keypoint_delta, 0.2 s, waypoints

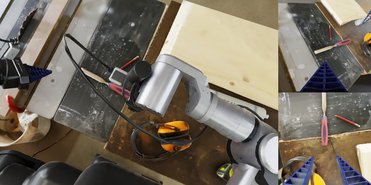R -4 753 147, -25 96 14, 46 -1 89, 57. L -299 747 221, 77 58 27, 54 -35 -77, 0. Camera 891, 0 98 20, 100 0 0

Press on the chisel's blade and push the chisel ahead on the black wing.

R502501499503501503499501496 L500498501501500500501500500
